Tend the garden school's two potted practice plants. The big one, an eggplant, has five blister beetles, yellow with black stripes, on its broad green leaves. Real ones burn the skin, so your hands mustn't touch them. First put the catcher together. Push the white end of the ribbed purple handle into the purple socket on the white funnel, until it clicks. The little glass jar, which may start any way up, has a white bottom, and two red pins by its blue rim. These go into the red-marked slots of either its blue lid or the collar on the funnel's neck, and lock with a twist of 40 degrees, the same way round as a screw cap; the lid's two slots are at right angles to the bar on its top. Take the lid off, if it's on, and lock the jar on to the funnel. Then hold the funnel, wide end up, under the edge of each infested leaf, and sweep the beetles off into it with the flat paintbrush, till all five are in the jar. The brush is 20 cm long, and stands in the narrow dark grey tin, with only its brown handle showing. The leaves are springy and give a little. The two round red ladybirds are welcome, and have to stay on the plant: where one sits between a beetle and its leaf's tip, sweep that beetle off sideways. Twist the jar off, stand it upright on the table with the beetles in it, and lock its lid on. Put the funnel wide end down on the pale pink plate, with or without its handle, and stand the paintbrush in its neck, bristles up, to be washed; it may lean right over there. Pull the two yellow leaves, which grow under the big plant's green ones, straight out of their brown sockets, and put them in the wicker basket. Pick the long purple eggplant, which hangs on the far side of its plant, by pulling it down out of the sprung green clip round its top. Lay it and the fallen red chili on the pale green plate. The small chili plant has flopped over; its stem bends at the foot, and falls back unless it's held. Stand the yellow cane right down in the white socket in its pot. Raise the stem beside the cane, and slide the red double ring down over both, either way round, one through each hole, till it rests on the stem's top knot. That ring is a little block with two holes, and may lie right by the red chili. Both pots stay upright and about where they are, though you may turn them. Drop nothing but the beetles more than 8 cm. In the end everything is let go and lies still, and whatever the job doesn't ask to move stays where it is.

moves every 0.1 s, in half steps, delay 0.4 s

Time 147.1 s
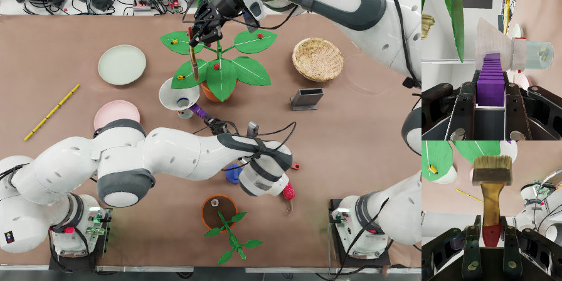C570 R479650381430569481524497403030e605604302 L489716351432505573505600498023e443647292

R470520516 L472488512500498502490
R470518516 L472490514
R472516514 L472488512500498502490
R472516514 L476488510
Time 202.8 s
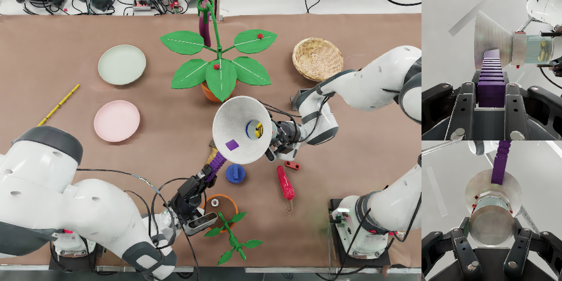C570 R530661316443422474543498410065e614611318 L496667294552430550562571534023e419609269

R502528514522526510490 L510496486
R504526512518522510490 L508494488
R504524510516518510490 L506492488
R504524508514518510490 L504492488
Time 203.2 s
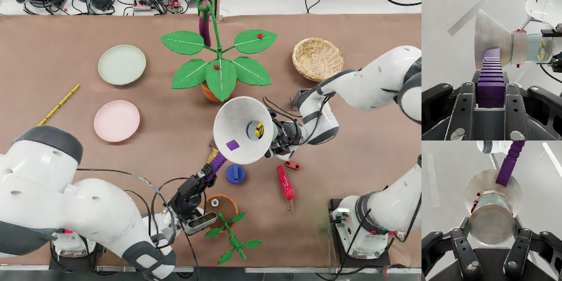C570 R531662316442423474526513404065e614611318 L496668295552431550562571533023e419609270

R504524508514516510490 L504492488
R504524508514516510490 L502492488
R504524508514516510490 L502492488
R506524510514516510490 L502492488
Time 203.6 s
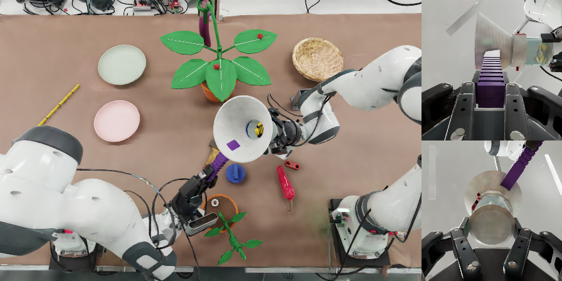C570 R531663317441423474516521404065e614611318 L497668294552432551562572532023e419609270

R506524510514516510490 L502492488
R506526510514514510490 L502492488
R506526510514514512490 L502492488
R508526510512514512490 L502494490
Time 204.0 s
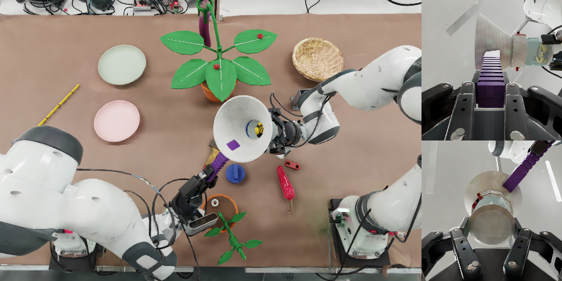C570 R531663317441424473508527404065e614611318 L497668294553432551562572532023e419609270

R508526508512514512490 L500494492
R508526508512514512490 L498496496
R508526508510512510490 L496496500
R508524506508508510490 L496498502
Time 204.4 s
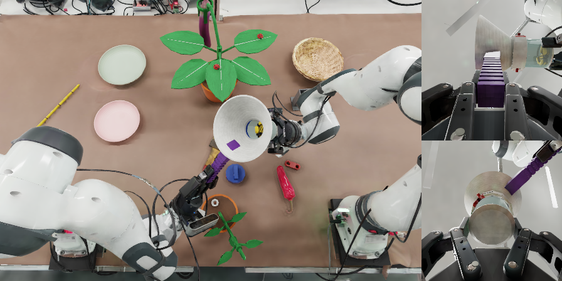C570 R530663317441424473501533406065e613611318 L497668294552432551562571532023e419609269

R508522504506504508490 L496498504
R508522504504502508490 L496498504
R508522504504502508490 L496498504
R508522504504502508490 L496498504
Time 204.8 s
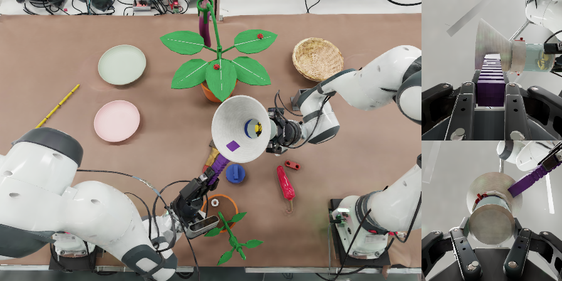C570 R531663317441424474494537407065e613611319 L497667292552431550563571531023e419609269

R508522504504500508490 L496498504
R508522504502498508490 L496498504
R508522504500496506490 L496498504
R510522504496492504490 L498500504
R510524504494488504490 L498500504
R510524504492486502490 L498500504
R510524502492486502490
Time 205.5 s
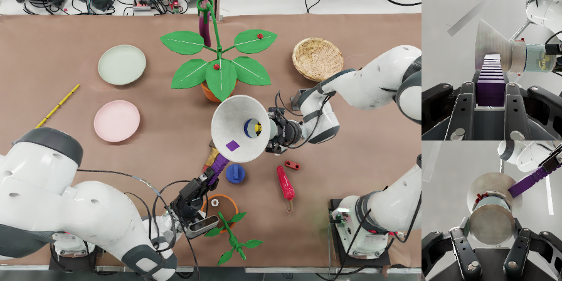C570 R531663317441424474493538408065e613611319 L497667292552431550563571532023e419609269

R510522502494488502490
R510522502496490504490
R510522502498492504490
R508522500498492504490
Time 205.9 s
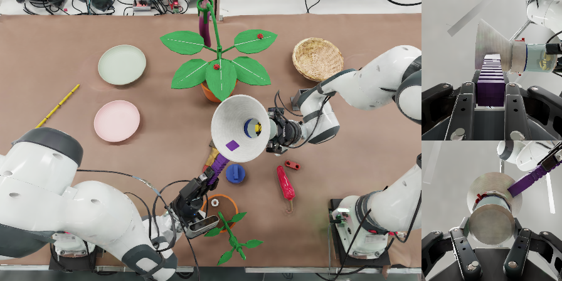C570 R531664318441424474495536407065e613611319 L497667293552431550563571532023e419609269

R508522500498492504490
R508520500498492504490
R508520500500492506490
R508520500500494506490
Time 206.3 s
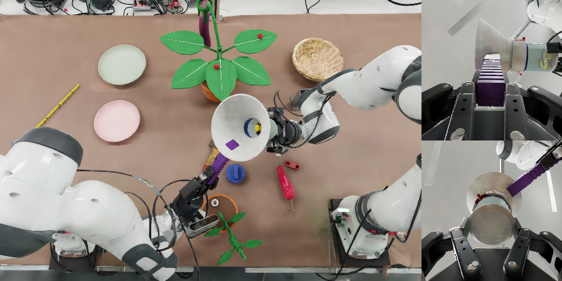C570 R531664318441424474497534406065e613612319 L497667293552431550563571532023e419609269

R508520500500494506490
R508520500500494506490
R508520500500494506490
R508520500500494506490
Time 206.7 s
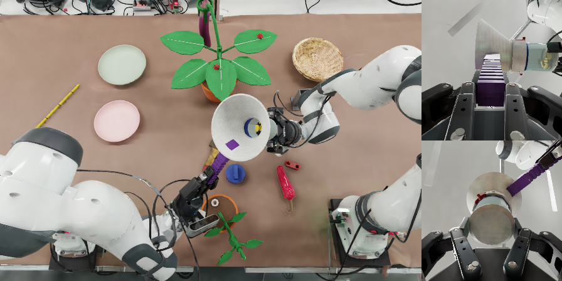C570 R531664318441424474498534406065e613612319 L497667293552431550563571532023e419609269

R508520502500496506490
R508518502
R506516502
R506510500
R506508498
R504506498
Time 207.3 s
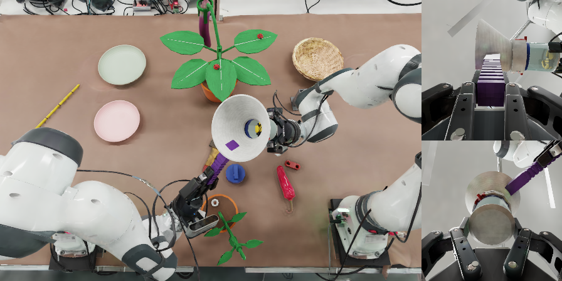C570 R531665318442423472500534406065e613613321 L497667293552431550563571532023e419609269

R504506498
R504506498
R504506498
R504506496
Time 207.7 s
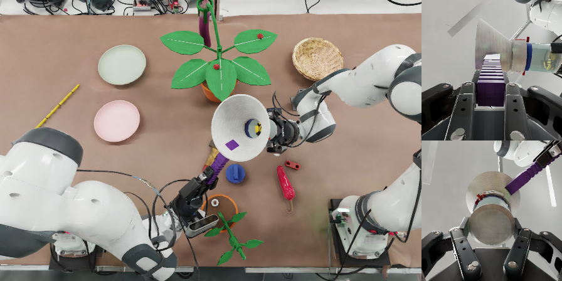C570 R531666318443422472500534406065e613615323 L497667293552431550563571533023e419609269

R504504498
R504504498
R502502498
hold
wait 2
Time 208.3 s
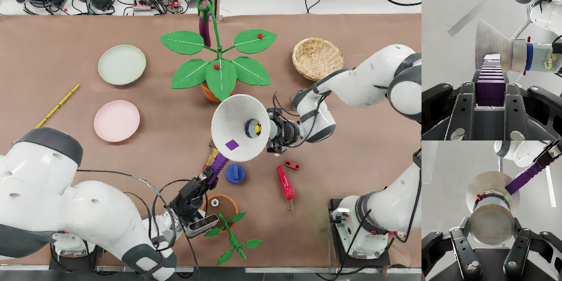C570 R532666318443422473499534406065e613615323 L497667293552431550563571533023e419609269

hold
R506504500 L498496498
R510510502 L494490496
R524518512 L482478492
R536524524 L472466488
R552514544 L460466492500490506490
R564500560 L450470498502482514490
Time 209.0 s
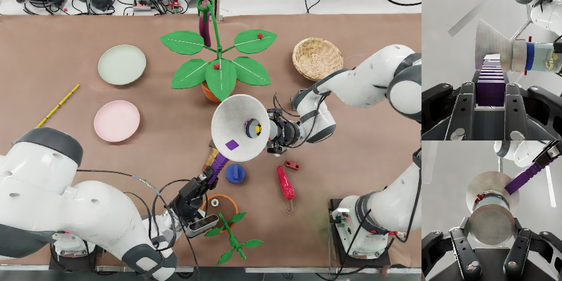C570 R532667318443422472499534406065e613616324 L497667293552431550563571533023e418609269

R554490550 L456480502500482514490
R558484552 L458492512502476520490
R560482552496494500490 L456500520502470524490
R552482542496494500490 L460506520502472524490
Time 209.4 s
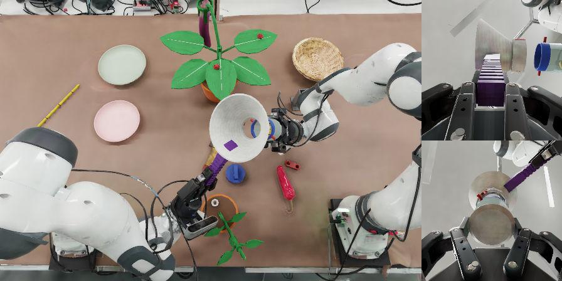C570 R537670321443423472499535406065e615617326 L495664292551430550563570534023e416607268

R558482550496494498490 L458508520502468526490
R564480554496494498490 L454506522502464528490
R552480542496494500490 L460504518502472522490
R542482534496494500490 L458504518502470524490
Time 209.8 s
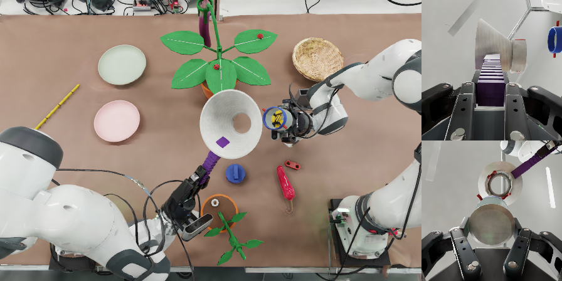C570 R545669328443423473497535406065e620618328 L491662293550433554553574542023e411604267

R532482524496494500490 L454504522502464528490
R520484514496494500490 L448508526502458532490
R512486506496494500490 L446506524504456534490
R508486504498494500490 L444506524504456534490
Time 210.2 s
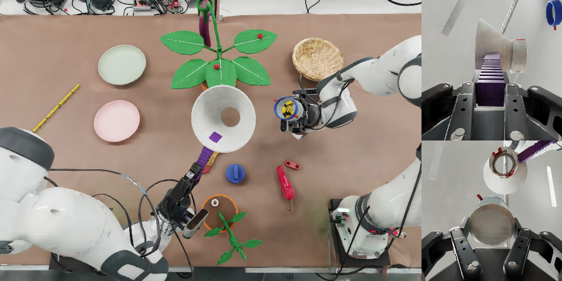C570 R554669336443423473497535406065e624618328 L487663295549437560537578551023e408602266

R506486502496494500490 L442506526504454534490
R506486502496494500490 L442506526504454534490
R506486502496494500490 L442508526504454534490
R506486502496494500490 L444508526504454534490
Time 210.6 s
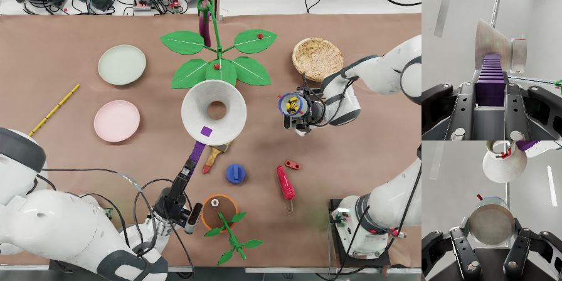C570 R556668338443423473497535406065e625618329 L482664299545442568515580559023e405600265

R506486502496494500490 L444508526504454534490
R506486502496494500490 L446508524502454534490
R506486502 L448508524502454532490
R504488502 L448508522502454534490
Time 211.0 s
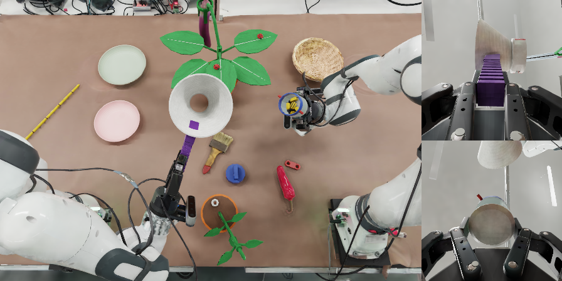C570 R556668338443423473497535406065e625618329 L475665303537445575488577562023e403599265

R502492500 L450510522500454534490
R500494500 L448518520498456536490
R498494498 L448526518494458538490
R496494496 L448534518490462542490
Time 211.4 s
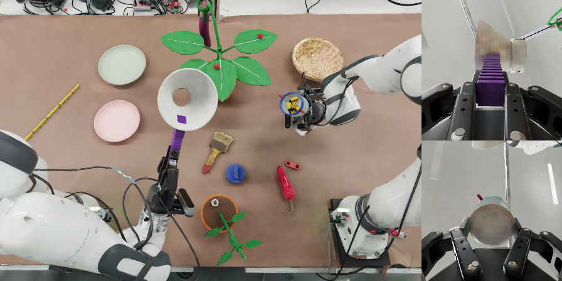C570 R557667338444422473499533406065e626618329 L468667306530448580462571560023e402599265

R496494496 L448538516488464544490
R496494496 L446538514486464544490
R496494496 L442536516486466546490
R496494496 L438534516486466546490
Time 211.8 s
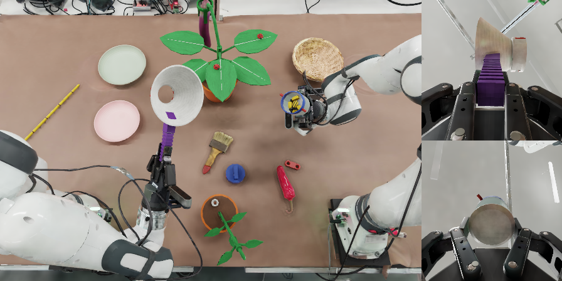C570 R557667338444422473500532405065e626618329 L462669309522452585439561551023e402599265

R496496496 L436534518488466546490
R496496496 L434534520488466544490
R496496496 L436534520488466544490
R496498498 L436536520488466546490
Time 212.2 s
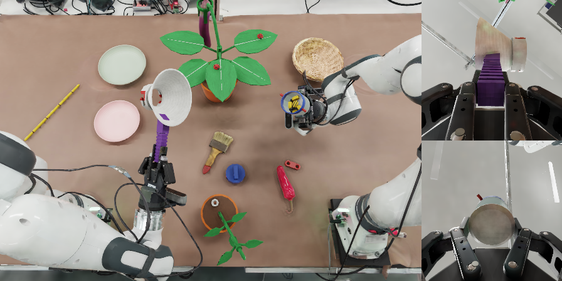C570 R557667338444422473500532405065e626618329 L457676311517460590419547536023e401599264

L436536520488466546490
L436538520486466546490
L434538520486464546490
L434540518486464546490
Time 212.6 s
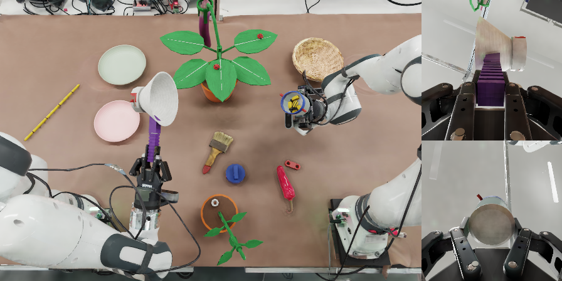C570 R557667338444422473500533406065e625617328 L451681313511468594406528521023e400598264

L436540518488464546490
L436542516488466546490
L436546516488466546490
L438552516486468548490
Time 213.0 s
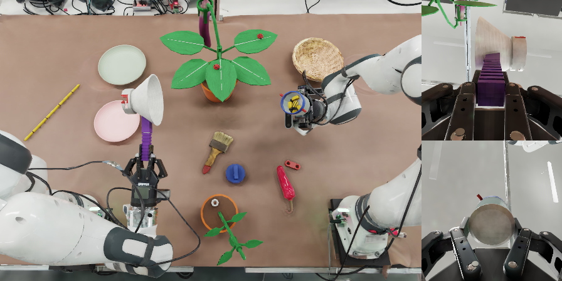C570 R557667338444422473500533406065e625617328 L444686316503474597400507505023e400598265

L440558518484468550490
L442564522480472550490
L442566526476476550490
L442566528474478550490
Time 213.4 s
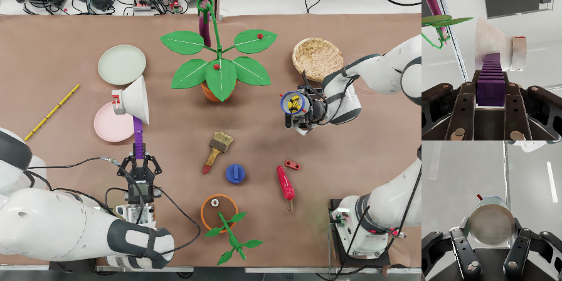C570 R557667338444422472500533406065e625617328 L437690318493479597402485490023e401598266

L440564528472480550490
L440560530472480550490
L440558530472480548490
L442556532472480548490
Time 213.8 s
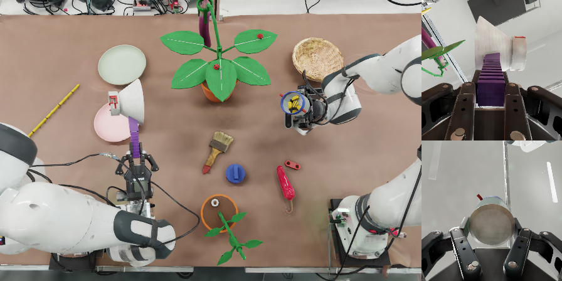C570 R557667338444422472500533406065e625617328 L432697321487486598410461483023e402599268

L444554532472482548490
L444552532472482548490
L446552534472484548490
L450552534472484546490
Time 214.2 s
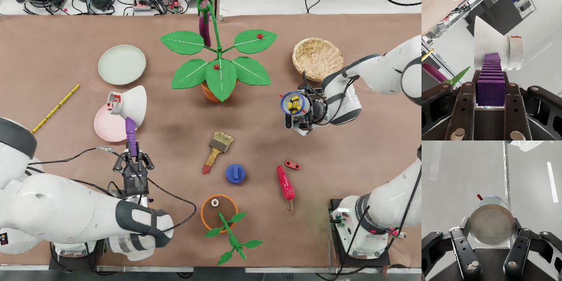C570 R557667338444422473500533406065e625617328 L427706325482495598423438483023e403599270

L454548532474486542490
L462542526478490534490
L466538522482492530490
L468534518484494526490
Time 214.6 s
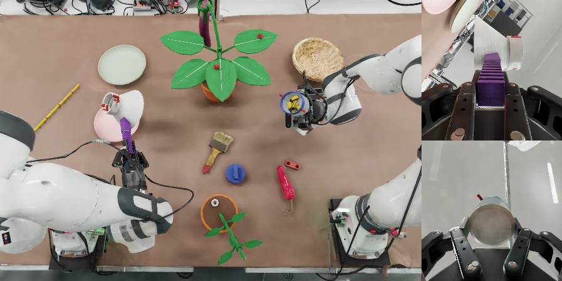C570 R557667338443422473500533406065e625617328 L421713329474503597441420487023e403599273

L470532516486494524490
L472532514488494522490e522514530
L474532514490494520490e524514532
L478528510492496516490
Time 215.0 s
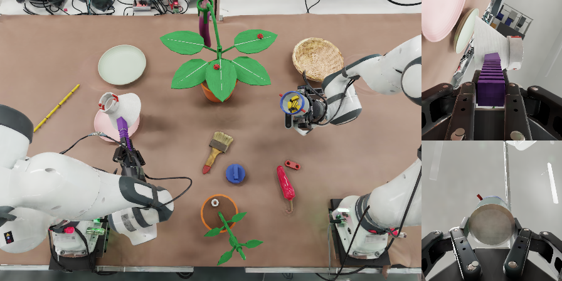C570 R557667338443422473500533406065e625617328 L417718332469508595454411493023e403599275

L480530506492496514490
L482532504490496516490
L486528504492496514490
L488524502494496510490
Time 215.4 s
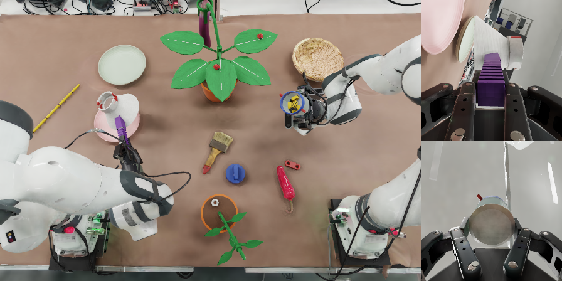C570 R557667338443422473500533406065e625617328 L415720335465510593464407497023e403599277

L490520502496498508490
L492520502496498506490
L494518502496498504490
L494518502496498504490
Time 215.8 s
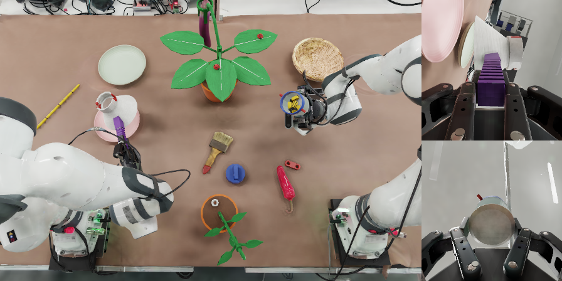C570 R557667338443422473500533406065e625617328 L413722335464511593469405499023e404600279

L492518502496498504490
L492516502496498504490
L492516502498498504490
L492516502
L492516500
L492516500
L492516500
L492516500
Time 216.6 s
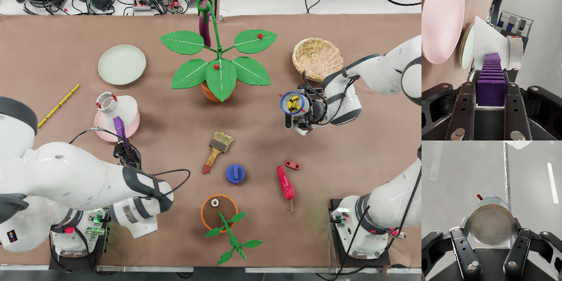C570 R557667338443422473500533406065e625617328 L413722335464511593469405500023e405600279

L492516500
L492514500
L496512500
L500506500
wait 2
L504498500
hold
